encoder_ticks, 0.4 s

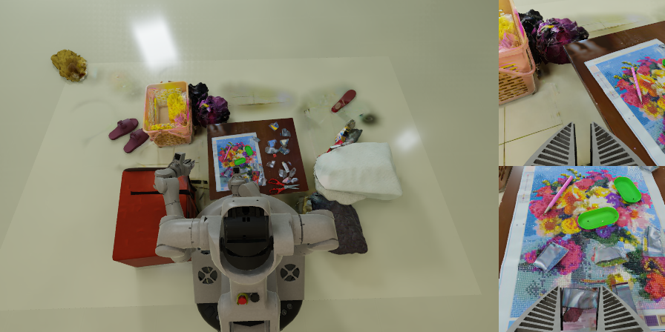R joints -53 9 -31 -91 30 -51 -46, 465 55 45, 52 6 -85, 7 -100 -3, 44. L joints 55 4 -18 -106 30 47 -53, 553 312 133, 66 -22 -72, -32 -95 1, 17. Camera -189 -2 1484, 46 -1 -89, -4 -100 0
1448,2151,1691,1015,2390,1464,1522,44,2679,2097,1845,839,2392,2580,1440,17

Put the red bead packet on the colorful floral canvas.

1474,2151,1642,1043,2384,1449,1537,41,2679,2097,1845,839,2392,2580,1440,18
